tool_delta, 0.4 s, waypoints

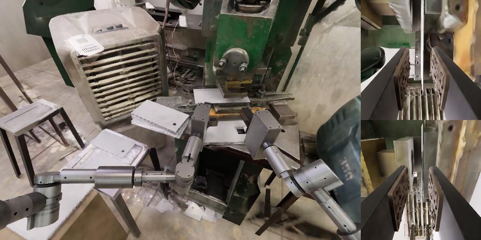R 246 416 504, -13 1 99, 0 100 -1, 18. L 104 417 537, 31 0 95, 1 100 -1, 20. Base. Head 0 42. Camera 544, 0 67 74, 100 0 0

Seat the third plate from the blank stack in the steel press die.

done
